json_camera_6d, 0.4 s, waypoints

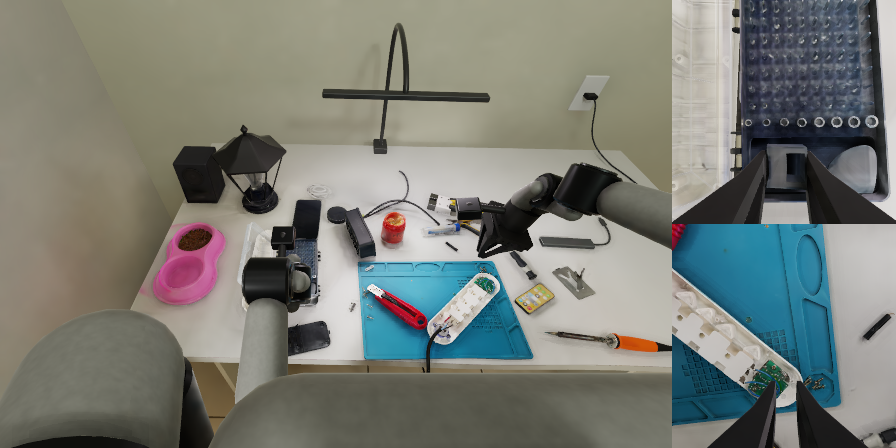R 303 56 683, -27 66 70, 14 -69 71, 13. L -99 131 684, -2 22 97, 100 0 2, 24. Base. Camera 639, 1 -69 -73
{"right": {"position": [0.303, 0.056, 0.683], "rotation": [-0.954, -0.286, -0.095, 0.137, -0.692, 0.708], "gripper": 0.013}, "left": {"position": [-0.099, 0.131, 0.684], "rotation": [-0.004, -0.975, 0.222, 1.000, 0.000, 0.019], "gripper": 0.024}, "base": [0.000, 0.000, 0.000]}

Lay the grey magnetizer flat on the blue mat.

{"right": {"position": [0.303, 0.056, 0.683], "rotation": [-0.954, -0.284, -0.095, 0.136, -0.693, 0.708], "gripper": 0.014}, "left": {"position": [-0.080, 0.097, 0.662], "rotation": [0.056, -0.977, 0.204, 0.998, 0.052, -0.024], "gripper": 0.014}, "base": [0.000, 0.000, 0.000]}
